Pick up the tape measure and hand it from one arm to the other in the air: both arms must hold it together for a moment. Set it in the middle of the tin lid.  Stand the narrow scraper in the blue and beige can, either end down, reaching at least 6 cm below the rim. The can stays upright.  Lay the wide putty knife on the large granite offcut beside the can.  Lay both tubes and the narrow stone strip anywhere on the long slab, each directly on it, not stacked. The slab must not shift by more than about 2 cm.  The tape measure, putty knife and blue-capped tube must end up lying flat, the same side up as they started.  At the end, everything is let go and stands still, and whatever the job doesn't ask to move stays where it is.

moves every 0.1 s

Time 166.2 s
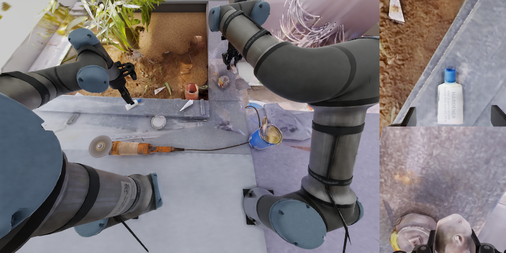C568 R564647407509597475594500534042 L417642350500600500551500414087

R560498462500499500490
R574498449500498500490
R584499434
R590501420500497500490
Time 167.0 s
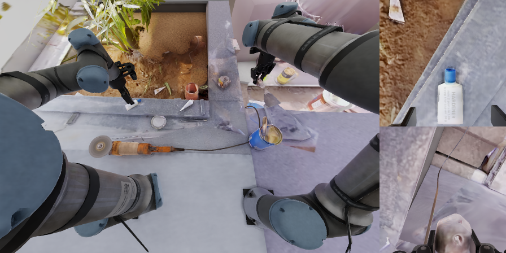C568 R599646377510597476593500536042 L417642350500600500551500414087

R565511404
R561513400
R553513404500498500490
R543513416
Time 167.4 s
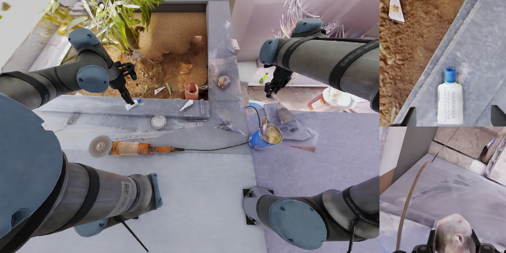C568 R613648357510597476593500537042 L417642350500600500551500414087

R531510436
R520508457
R511505475
R506503486
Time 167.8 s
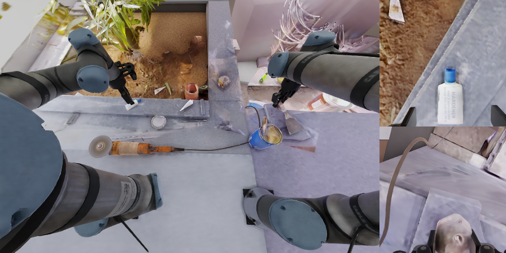C568 R620650342510597476592500538042 L417642350500600500551500414087

R503502493
R501502496
R501502498
hold
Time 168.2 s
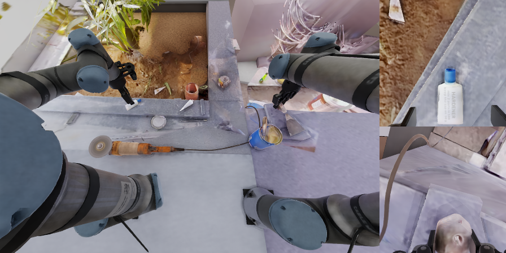C568 R620651341510597476592500538042 L417642350500600500551500414087

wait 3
R500505500
R500509500
R500513500
R500516500
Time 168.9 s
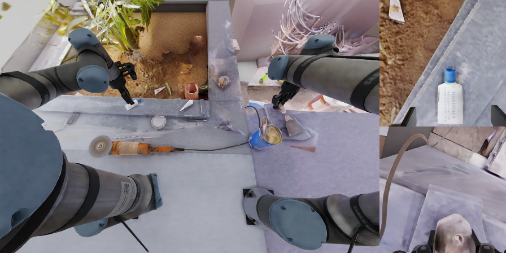C568 R621652341510597476592500538042 L417642350500600500551500414087

R500515500
R499513500
R499509500
R499506500
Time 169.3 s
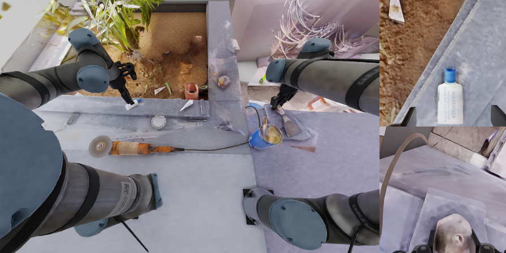C568 R621655341510597476592500538042 L417642350500600500551500414087

R499504500500500500524
R500503500500500500524
R500502500500500500524
R500501500500500500524
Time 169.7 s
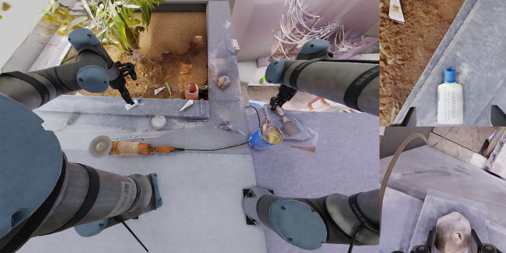C568 R621656341510597476592500538053 L417642350500600500551500414087

R500494500499500500521
R500488500
R500483500
R500478501
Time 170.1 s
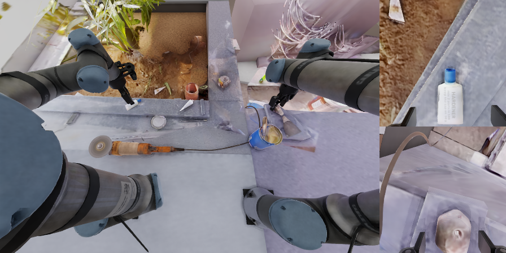C568 R621655341510596475592500538065 L417642350500600500551500414087

R500475501
R500474501
R500474501501500500522
R500473502501500500522
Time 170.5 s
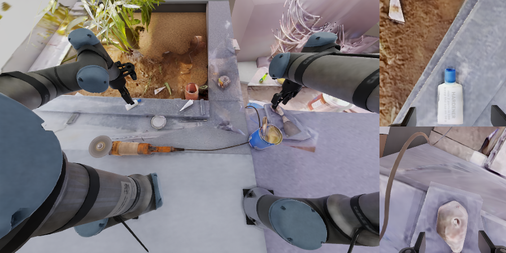C568 R621650341510596475592500538065 L417642350500600500551500414087

R500479502501500500522
R500485501501500500522
R500490501501500500508
R500493501
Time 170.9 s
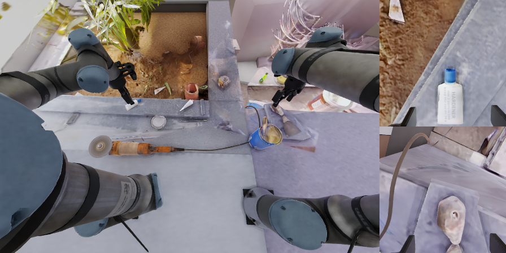C568 R621646341510596476592500538087 L417642350500600500551500414087

R500495501
R500496501
R500497501
R500498501
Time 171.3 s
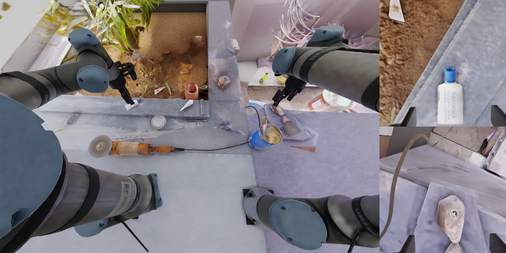C568 R621645341510597476592500538087 L417642350500600500551500414087

hold
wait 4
R499501501499499501500
R496501504499497502500
R493501509498493504500
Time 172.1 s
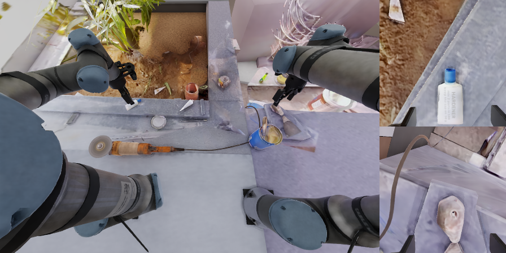C568 R620645341510597476592500539087 L417642350500600500551500414087

R488501515498489507500
R483501522497485510500
R477502529497480513500
R472502535496476516500
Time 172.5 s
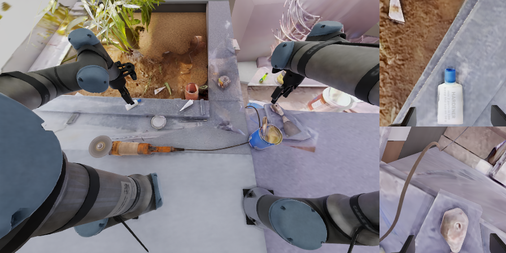C568 R617645346505597475587508549087 L417642350500600500551500414087

R468502540496472518500
R464503544497469521500
R460503548497467523500
R456504550498464525500
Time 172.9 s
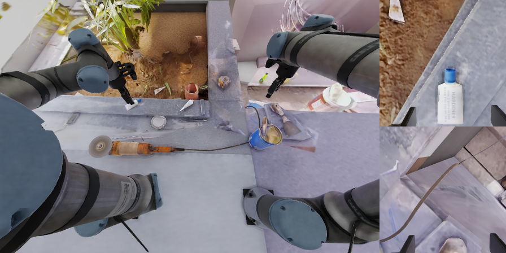C568 R608645357496596473569523569087 L417642350500600500551500414087

R453504552500463526500
R451504553501461528500
R450505554502461529500
R449505554504460530500
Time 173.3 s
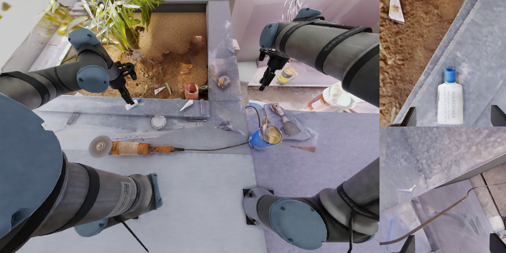C568 R597646370483594469537535586087 L417642350500600500551500414087

R448505553505460531500
R448506551507461531500
R449506549508462531500
R450506546509464530500
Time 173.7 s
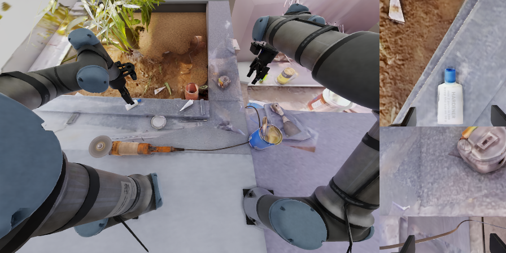C568 R584647382470589466498535594087 L417642350500600500551500414087

R452506543510466530500
R454506540511468528500
R457506536511471527500
R461506533511474525500
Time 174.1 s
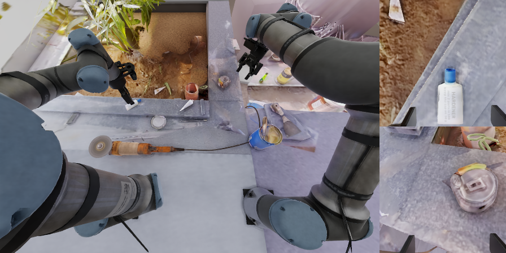C568 R573648392458584464465522591087 L417642350500600500551500414087

R465506529510477523500
R469506524510480520500
R474505520508483517500
R479504515507487513500
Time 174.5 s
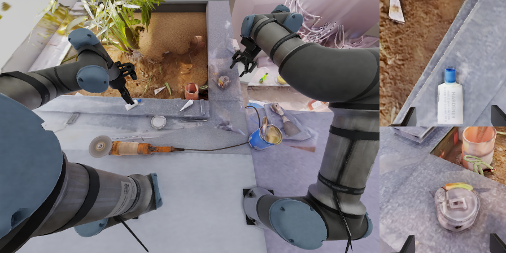C568 R565648399451579463447507585087 L417642350500600500551500414087

R485504511505491509500
R490503507503494506500
R494503504502497503500
R497503502
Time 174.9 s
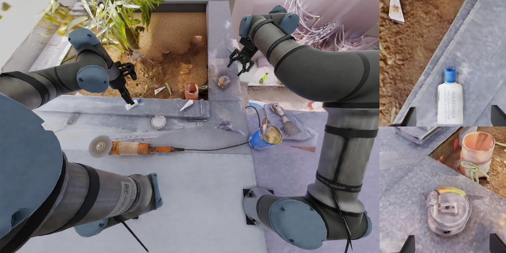C568 R563649401448577463442501581087 L417642350500600500551500414087

R499502501
R499502500
R500502500
R500502500
R500502499
R500502499
hold
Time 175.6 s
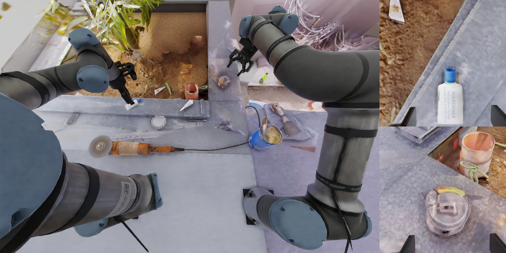C568 R562649401448577463442500581087 L417642350500600500551500414087

hold
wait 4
R497503498500499500500
R494507496500498500500
R491511494
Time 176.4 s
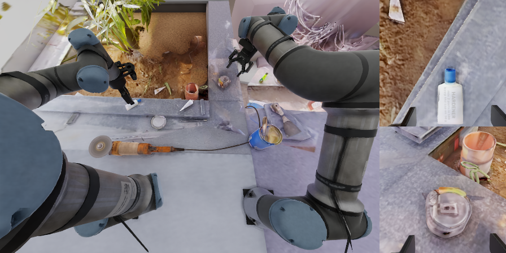C568 R562650400448577462441500581087 L417642350500600500551500414087

R490514493500497500500
R489515492
R489515492
R489515491
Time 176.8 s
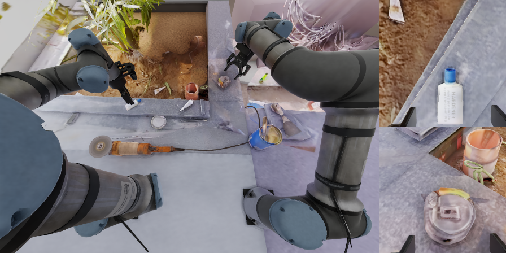C568 R559654399449577461440501580087 L417642350500600500551500414087

R489514491
R489514492
R488514492
R488514492
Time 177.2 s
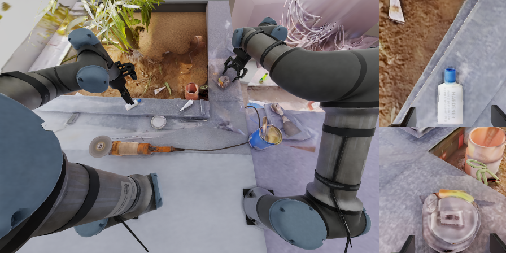C568 R556659396449577461439501580087 L417642350500600500551500414087

R488514492
R490512493
R491510494
R494506496500499500460
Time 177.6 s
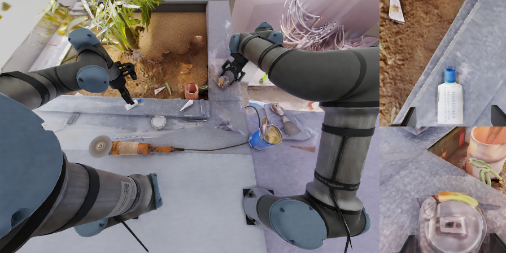C568 R554662394449577461439501579087 L417642350500600500551500414087

R496503497500499500460
R498500499500500500460
hold
R499499500501500500460
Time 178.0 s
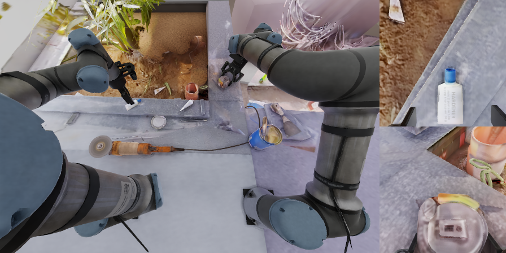C568 R553663394449577460439501579074 L417642350500600500551500414087

R500499500501500500460
R500499500501500500460
hold
hold
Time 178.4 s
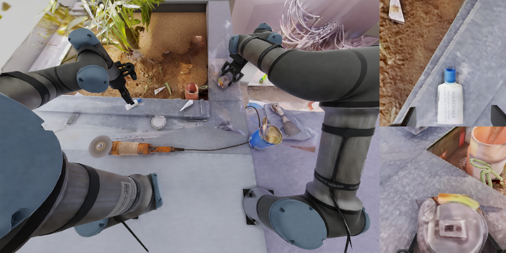C568 R553663394449577461439500579074 L417642350500600500551500414087

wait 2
R500494500
R500488500
R500483500
R500478500
R500475501
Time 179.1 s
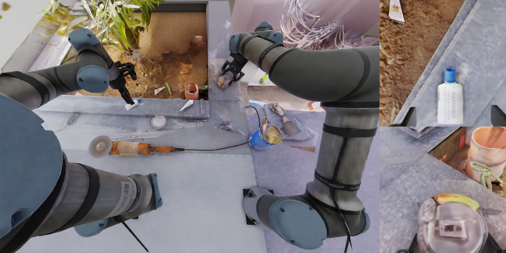C568 R553660393449577461439501579074 L417642350500600500551500414087

R500474502
R500474502
R500473502
R500473501
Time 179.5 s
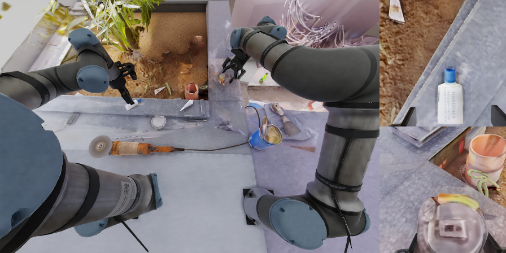C568 R553655393449577461439501579074 L417642350500600500551500414087

R500473501
R500473501
R500473501
R500473501
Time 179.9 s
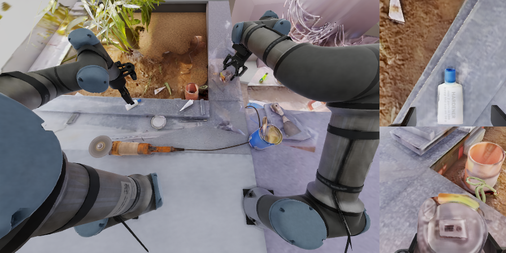C568 R553650393449577461439501579074 L417642350500600500551500414087

R500473501
R500474501
R500474501
R500474501
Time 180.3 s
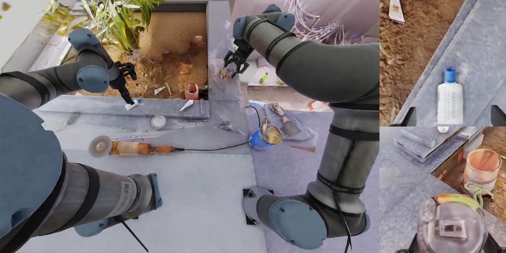C568 R553644393449577461439501579074 L417642350500600500551500414087

R500473501
R500473501
R500473501
R500473501
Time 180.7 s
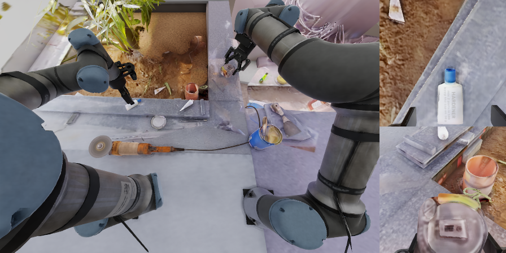C568 R553639393449577461439501579074 L417642350500600500551500414087

R500473501
R500473501
R500473501
R500479501
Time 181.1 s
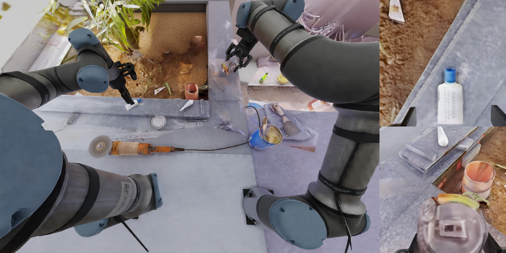C568 R553634393449577461439501579074 L417642350500600500551500414087

R500484501
R500489501
R500492501
R500495501
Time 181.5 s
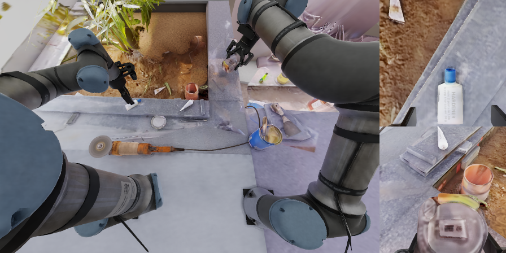C568 R553631394449577461439500579074 L417642350500600500551500414087

R500497501
hold
hold
hold
